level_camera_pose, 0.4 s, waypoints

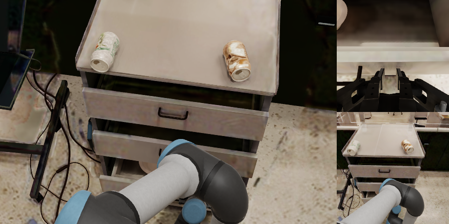R 110 1612 783, 10 84 54, 98 0 -18, 22. Camera 1764, 0 80 60, 100 0 0
R527903446510584554598500482022

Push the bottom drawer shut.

R529902457511578561598500482022
